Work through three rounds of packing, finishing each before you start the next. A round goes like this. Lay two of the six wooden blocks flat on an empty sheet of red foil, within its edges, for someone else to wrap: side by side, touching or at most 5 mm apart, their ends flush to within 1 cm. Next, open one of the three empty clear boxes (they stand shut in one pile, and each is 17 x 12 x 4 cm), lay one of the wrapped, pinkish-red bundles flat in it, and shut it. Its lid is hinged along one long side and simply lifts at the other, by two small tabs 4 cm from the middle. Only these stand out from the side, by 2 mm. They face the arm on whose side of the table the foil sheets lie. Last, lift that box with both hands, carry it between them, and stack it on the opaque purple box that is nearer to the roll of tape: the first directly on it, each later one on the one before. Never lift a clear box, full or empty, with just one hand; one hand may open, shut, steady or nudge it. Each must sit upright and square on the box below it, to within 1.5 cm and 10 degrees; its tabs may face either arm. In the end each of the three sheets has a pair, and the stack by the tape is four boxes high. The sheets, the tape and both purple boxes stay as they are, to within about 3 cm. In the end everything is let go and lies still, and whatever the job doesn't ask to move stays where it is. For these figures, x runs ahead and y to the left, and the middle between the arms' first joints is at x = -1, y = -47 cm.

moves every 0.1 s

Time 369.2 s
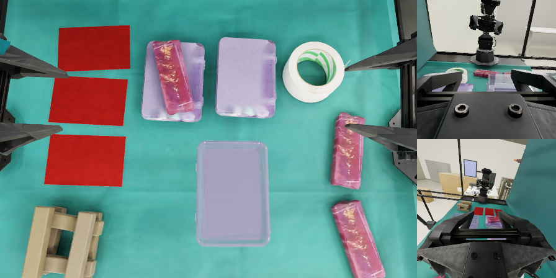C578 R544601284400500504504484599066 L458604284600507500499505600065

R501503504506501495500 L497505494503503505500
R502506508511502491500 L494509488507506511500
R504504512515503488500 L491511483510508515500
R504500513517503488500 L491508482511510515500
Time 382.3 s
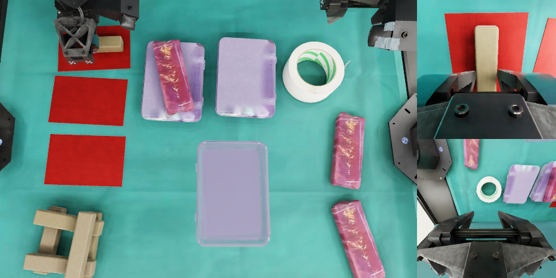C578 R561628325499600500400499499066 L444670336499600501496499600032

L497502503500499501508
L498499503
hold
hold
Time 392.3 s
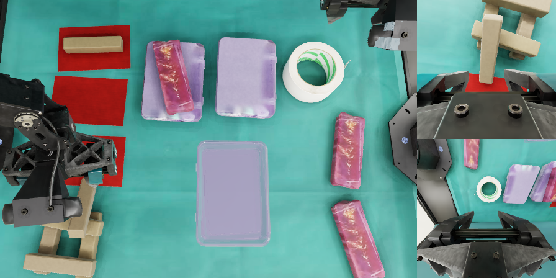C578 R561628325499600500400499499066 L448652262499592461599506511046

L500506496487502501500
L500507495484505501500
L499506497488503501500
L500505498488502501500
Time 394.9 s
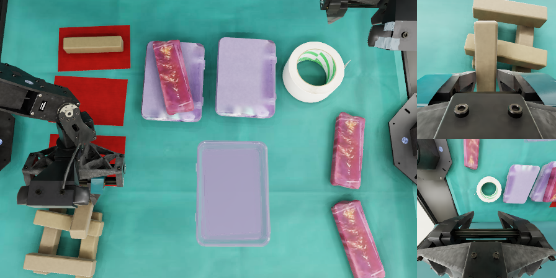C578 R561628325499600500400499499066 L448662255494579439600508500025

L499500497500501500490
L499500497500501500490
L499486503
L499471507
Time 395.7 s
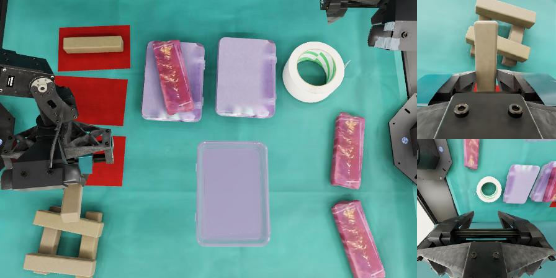C578 R561628325499600500400499499066 L446652264498583444598512514025

L504496535509480502490
L502498536509479502490
L500499535509478503490
L501499534509478503490
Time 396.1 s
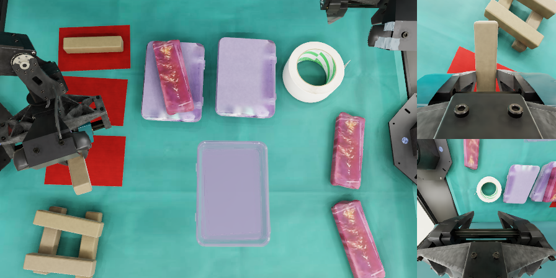C578 R561628325499600500400499499066 L446652275506588454591514539025

L501500534509478504490
L500500534509478504490
L499500534508479504490
L499499535508478504490
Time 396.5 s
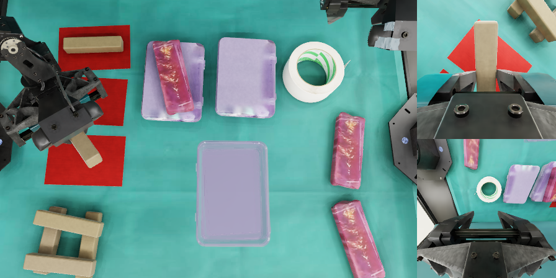C578 R561628325499600500400499499066 L445652285511593465577515562025

L499500535508478504490
L500499535508478504490
L501499535508478504490
L502498536509478504490
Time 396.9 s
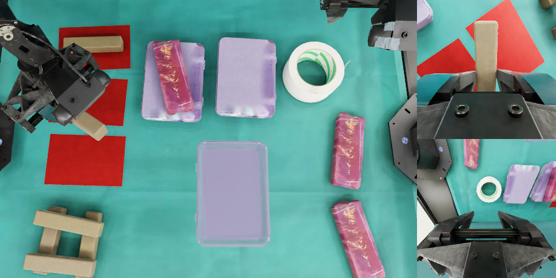C578 R561628325499600500400499499066 L444653295511596475557514581025

L503497538509479504490
L503497538508479504490
L503497539508479505490
L503497540508478505490
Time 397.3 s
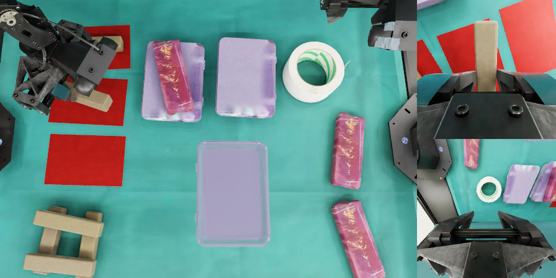C578 R561628325499600500400499499066 L443654306508599486533510594025

L502497540508479505490
L501498541508479505490
L501503542509479506490
L501508542508480506490
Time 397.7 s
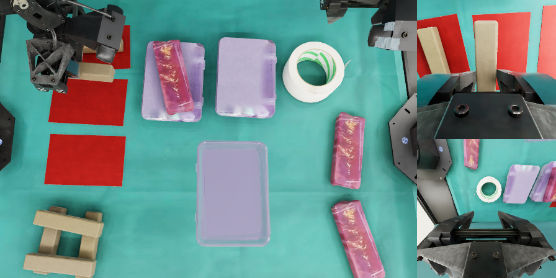C578 R561628325499600500400499499066 L443655317501600495508505600025

L502516534507486504490
L503520526505492501490
L504519518503496499490
L503516515503497499490
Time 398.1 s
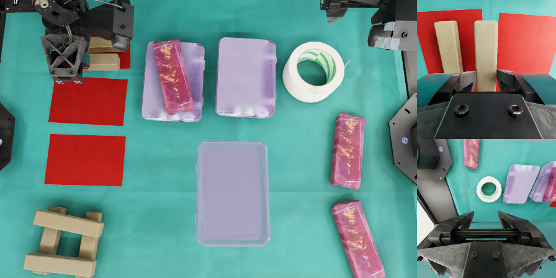C578 R561628325499600500400499499066 L444662324499600499499501600025

L501512511502497500490
L499510508
L499509507
L499509507
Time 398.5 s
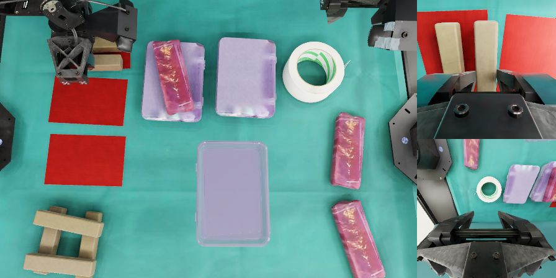C578 R561628325499600500400499499066 L444666325498600500498500600025

L499508506
L499508506
L498508505
L499506506
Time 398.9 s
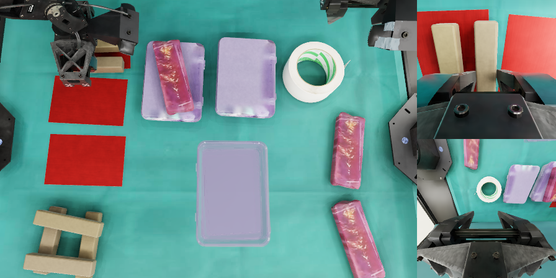C578 R561628325499600500400499499066 L444669325498600500498500600025

L498504506
L499502506
L499502505
L498502505
L499502506
L499502506
L498502505
L498502505
L498502505
L499502505
L498502505
L499502506
L498502505
L498502505
L498502505
L499499503508499500514
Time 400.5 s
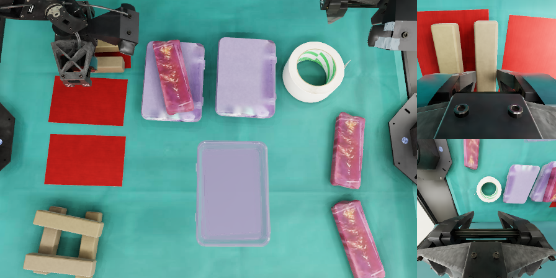C578 R561628325499600500400499499066 L444669325498600501497499600027

L498497501515499500510
L500493497520501500518
L503488496522503500512
L504488502519503499513
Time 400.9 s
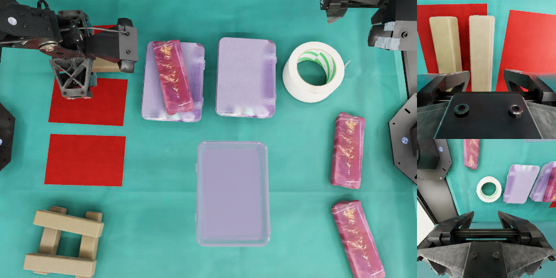C578 R561628325499600500400499499066 L443669323495598521495478598047

L502490508515502499507
L501493517509501499500
L502494522505501498500
L501495526502500498500
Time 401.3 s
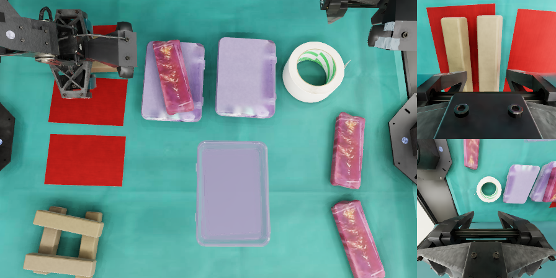C578 R561628325499600500400499499066 L442667327496595530498470595052

L502496530
L503496531502499498500
L503496529
L504483517498500494500
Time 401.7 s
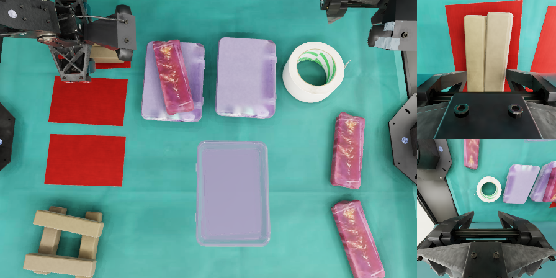C578 R561628325499600500400499499066 L442667334496596529498471596052

L505470505494501491500
L508458497492502487500
L508454493491502486500
L508459493492502487500
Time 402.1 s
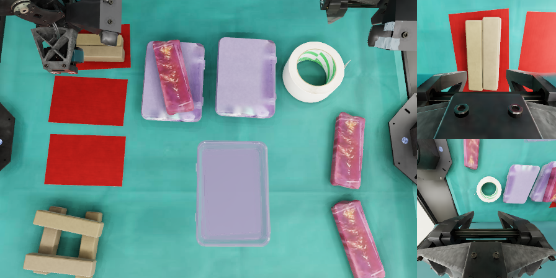C578 R561628325499600500400499499066 L442657331507598517501482598052

L512466488497507488500
L516472483502513488500
L518480480506517488513
L518487476508519489513
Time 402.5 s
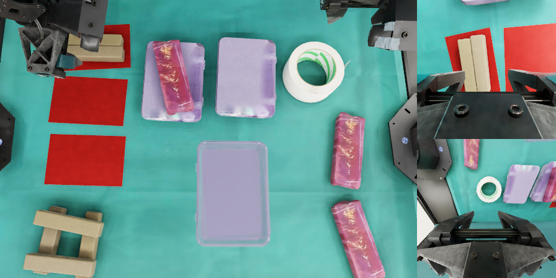C578 R561628325499600500400499499066 L447649324522596515515481597060

L517491476509518490508
L517491476509519490500
L517492476509519489500
L517492476509519489500
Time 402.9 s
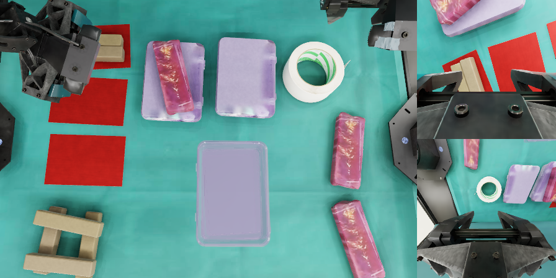C578 R561628325499600500400499499066 L451647314536592517534470589064

L518492475509519489500
L518492475509519489500
L518492475508519489500
L518492475508519488500
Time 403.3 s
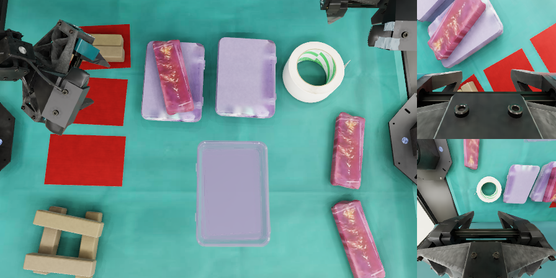C578 R561628325499600500400499499066 L457646305550585515550457576064

L518491474508518488500
L518492473508518488500
L519491472508518487500
L519491472508518487500
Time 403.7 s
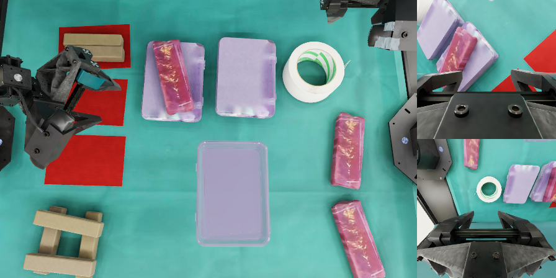C578 R561628325499600500400499499066 L462644295563577510559444559064

L519491472508517486500
L519491471507517486500
R485502499500497500500 L519492470507517486500
R471506496500494500500 L519493469507517486500
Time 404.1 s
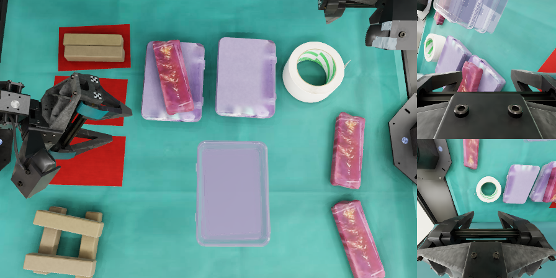C578 R559628325500600500400500498066 L468642284576565501559431541064

R474504496501495500500 L513495480505511490500
R470504494501495501500 L511496483504509491500
R465505496500495501500 L511496484504508491500
R457506494500494501500 L514494480504509490500
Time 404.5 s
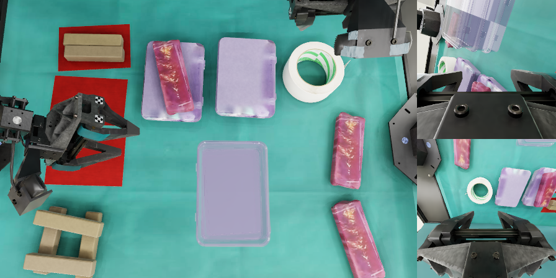C578 R548631324500600500400500492066 L471641278582557494556422529064

R468504495500496501500 L511495485502506493500
R468504494500496501500 L511495485502506492500
R464504495501496501500 L512494483503507491500
R458506493501495500500 L514493479503509489500
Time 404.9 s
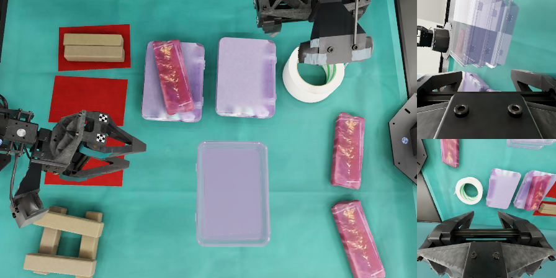C578 R537633322500600500401500487066 L474640272586550489551417521064

R468504493501496501500 L510495485502507492500
R468504494 L511494484502506491500
R464504495500498501500 L512495481503507491500
R458505493500497501500 L514493477503509489500
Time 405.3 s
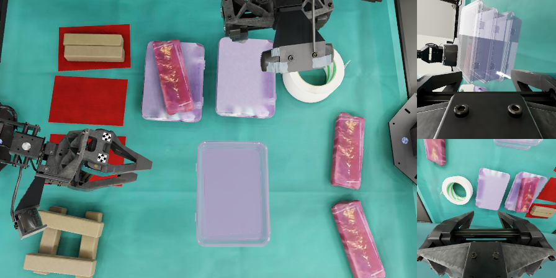C578 R525636321500600500401500484066 L477640266589543483545412513064

R469502493 L511492484502506491500
R468502492501497501500 L513490483502506490500
R464501493 L516489479502507488500
R459503492500498501500 L518487475502508486500
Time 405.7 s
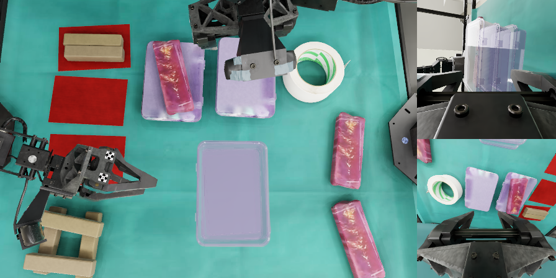C578 R514638320500600500402500482066 L480640259591535477537407506064

R469501492 L514489481501506489500
R469500492500498501500 L516491484501502489500
R464500493 L520492483503499488500
R458502491 L524492480503498486500
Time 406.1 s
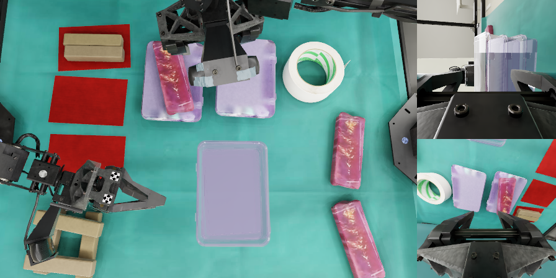C578 R502641319501600500402501481066 L485639253593526475527404500064

R469499492 L518492485501498490500
R472503491 L517495493500493492500
R474506493500499502500 L518497498500490493500
R474509492 L517498498500489494500
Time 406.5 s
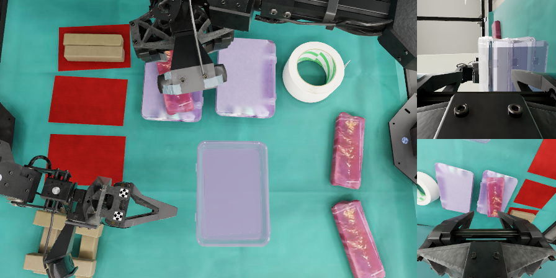C578 R493646318501600500402501480066 L489641251597520483520402499064

R477505493 L516496499500490494500
R485499494 L511495499499494496500
R491500495 L510494500499494496500
R494501495 L510495500500494496500
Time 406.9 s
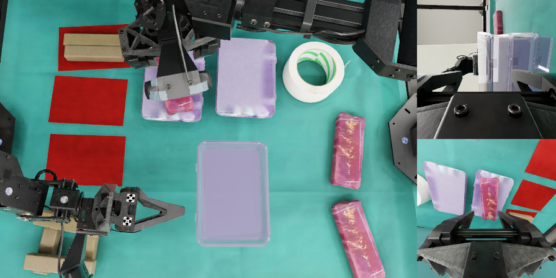C578 R489649317501600500402501480066 L492642251598519492519402499064

R496502496 L510495499500494495500
R497502496 L510494498499495495500
R499504496 L510493499499496496500
R498503494 L509493499499496496500
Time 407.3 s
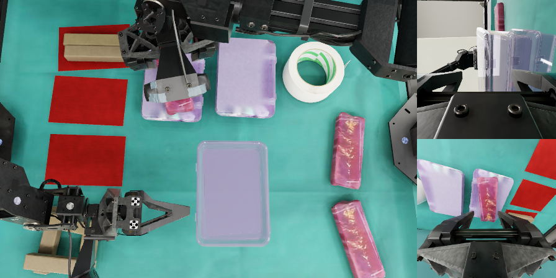C578 R488652318500600500402500480066 L494643251599517498517401499064

R499503494 L509493498499496496500
R498502495 L508493498499496496500
R499500495 L507492497499498496500
R499497494 L505491498499500496500
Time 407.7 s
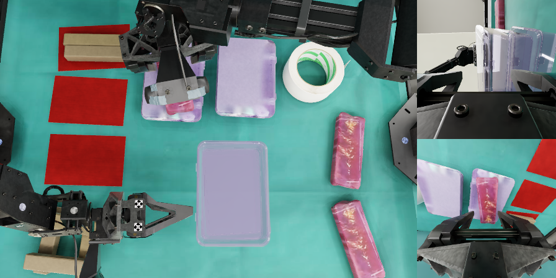C578 R488654318500600500402500480066 L495644251599516502516401499064

R500495495 L504491498499500496500
R499495495 L504490498499500497500
R499495495 L504492499498500497500
R499494495 L503492499
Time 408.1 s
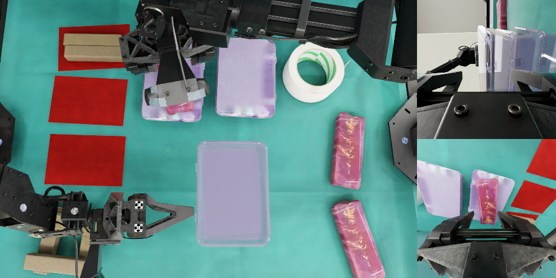C578 R488654317500600500402500480066 L496643251599515502515401499064

R500495497 L503493499
R499494499 L502496500
R499493500 L501497500
R499494501 L500498500
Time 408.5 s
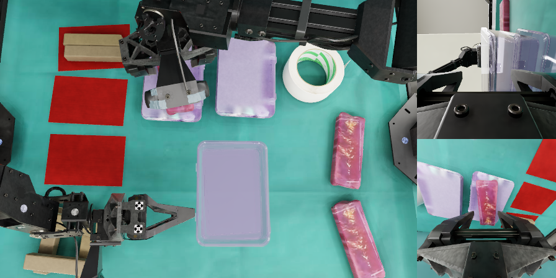C578 R488654316500600500402500479066 L496642250599514501514401500064

R499495501
R499497500
hold
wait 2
R498504500500498500500 L504497497
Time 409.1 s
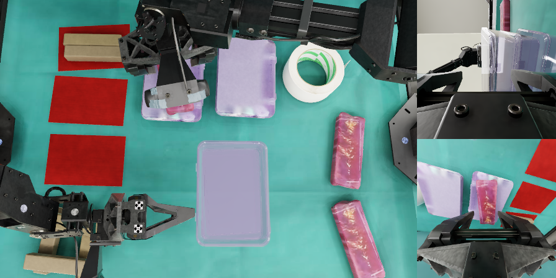C578 R488653316500600500402500479066 L496642250599513501513401500064

R498507500 L507495494500502500500
R498510500501497500500 L508495495
R498515499 L509496498
R500518498 L507494501
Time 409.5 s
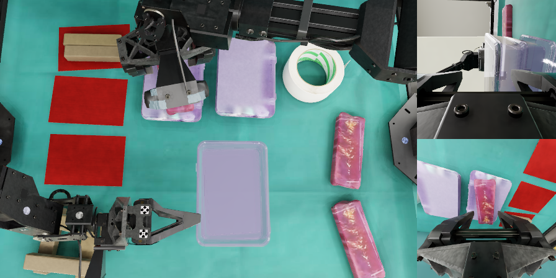C578 R486654316497600501402498478066 L499640248599513499513401501064

R502522498 L505492501
R503524500 L503490501
R503525500499499497500 L503489502
R503523500499499497500 L505488503
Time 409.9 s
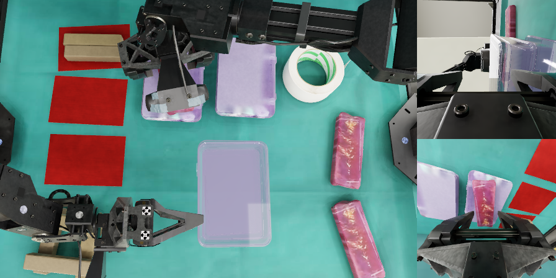C578 R486657316497600501403497478066 L499637248599513499513401501064

R503518499500499497500 L506487502
R504515500500499497500 L508485503
R504514500499499497500 L509483502
R504514500499499497500 L513476502501499496500
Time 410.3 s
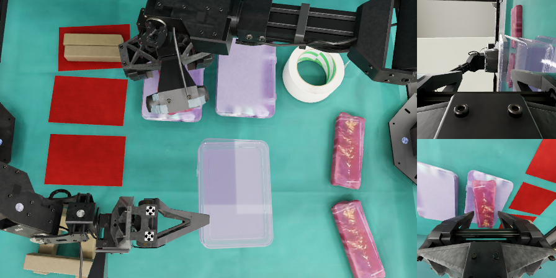C578 R486658316497600501403497478066 L502632248599513499513401500064

R504514500499499497500 L516471503501499492500
R503511500 L521467503501499491500
R502508500 L525466502501500491500
R501503501 L525468503501499492500
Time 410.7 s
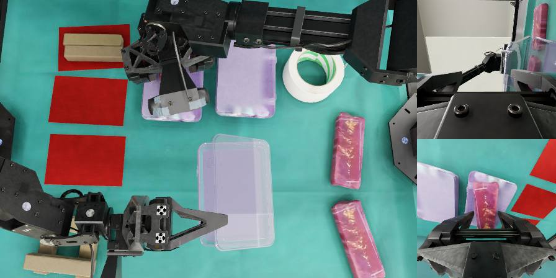C578 R487661316499600500403499477066 L508621248600503499503400501064

L529473502501500495500
L534478502
R501501501 L534485501
L537493501
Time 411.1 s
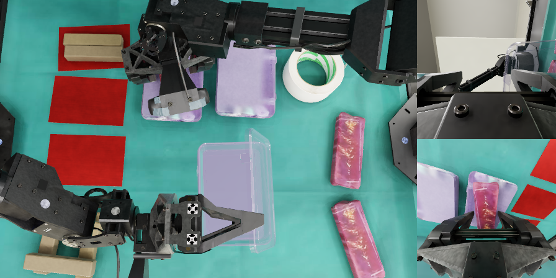C578 R487661316499600500403499477066 L519612248600499499499400502064

L541499501
L539502501
L538505503
L538507501
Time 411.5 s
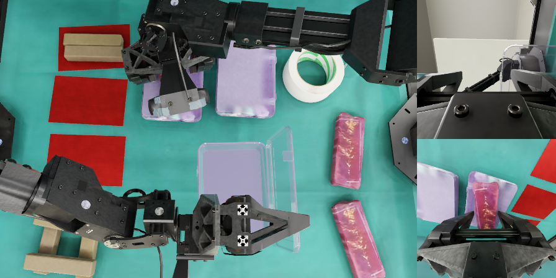C578 R487661316499600500403499477066 L532611248600499499499400502064

L514509501498499501500
L488507503495499501500
L469506501491499502500
L459502499489500501500
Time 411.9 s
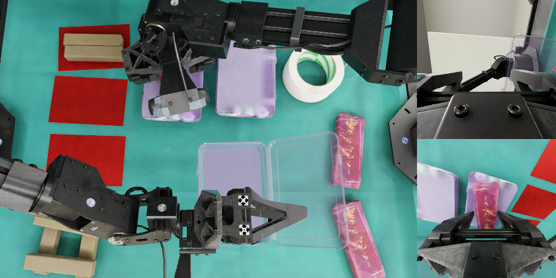C578 R487661316499600500403499477066 L529614249600501501501400509064

L458501497489500501500
L457503497489500501500
L456503498489500501500
L457504498490500502500
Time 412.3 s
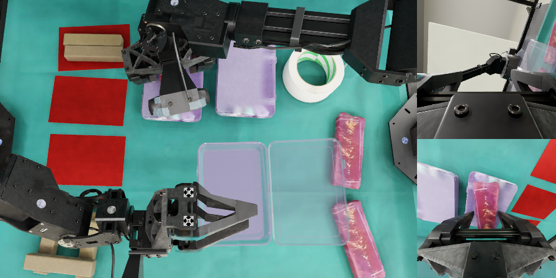C578 R487661316499600500403499477066 L514614249600502501501403524064

L459505499490501502500
L462506499491501502500
L467506499493500502500
L473506499495500502500
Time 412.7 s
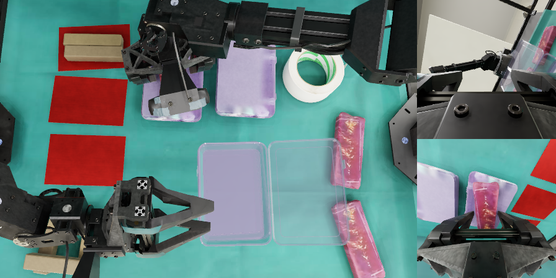C578 R487661316499600500403499477066 L502615249600503501503406534064

L480505498496501502500
L484506499497501502500
L486506499497501501500
L487506499
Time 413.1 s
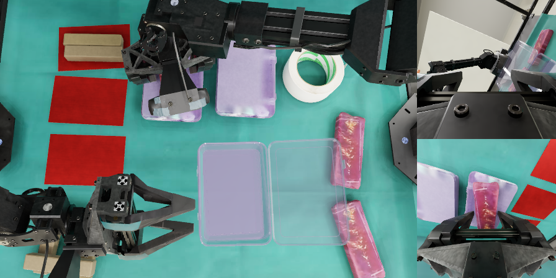C578 R487661316499600500403499477066 L497615249600504501503408539064

L488505499499500501500
L489506498499500502500
L489507498498501502500
L489506498
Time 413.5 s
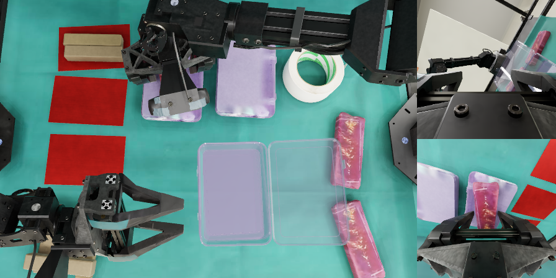C578 R487661316499600500403499477066 L494615249600504501503409542064

L492506499
L495506498
L497507499
L498507498
L498505498
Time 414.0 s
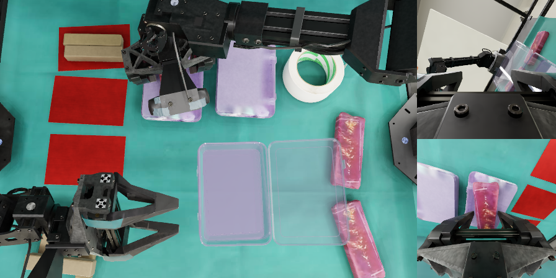C578 R487661316499600500403499477066 L493615249600504500504410543064

L498505499
L499504499
L500503499
L500502499
L500502500
L500502500
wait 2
L500502500
hold
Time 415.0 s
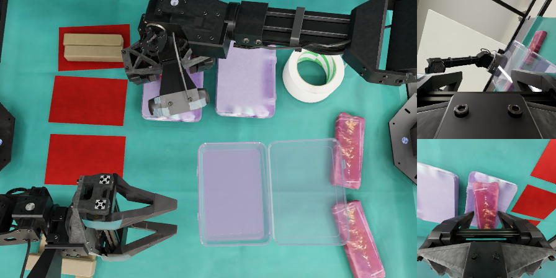C578 R487661316499600500403499477066 L492616249600505500505409542064

R500500501500500500475 L498506505493499501500
R500500500500500500475 L496511509486498503500
R500500500500500500485 L494515514481497503500
R500501501500500499487 L493515517480497503500
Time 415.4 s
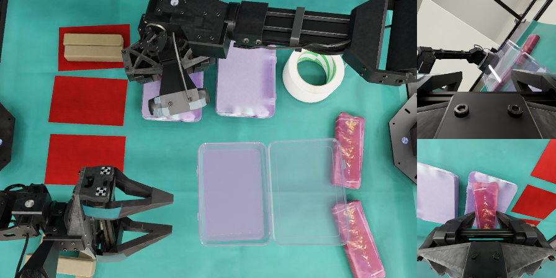C578 R487661316499600500403499477054 L490620250600509499507418557064

R500500500500500500487 L494514518480496503500
R500500501500500500487 L495514518480495503500
R499486498 L496514516480495504500
R501471496 L496515515480496504500
